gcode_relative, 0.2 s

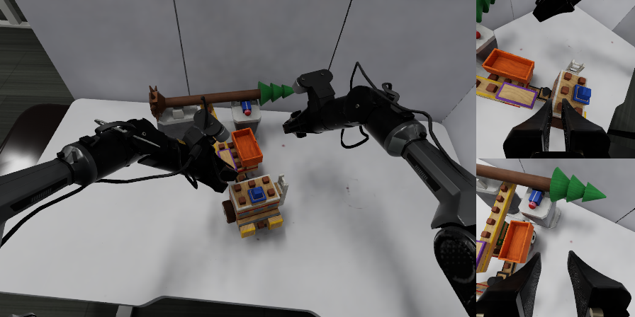R 479 -91 191, 48 42 -77, 55 -83 -11, 34. L 333 43 186, 27 -63 -72, -76 -60 24, 12. Camera 13 -10 697, 57 6 -82, 11 -99 0

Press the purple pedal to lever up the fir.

T1 G91 G1 X12.0 Y22.7 Z-4.7 A-1.9 B-1.7 C-5.4 S33.6
T2 G91 G1 X13.1 Y5.1 Z-0.2 A-3.4 B4.6 C5.3 S0.0
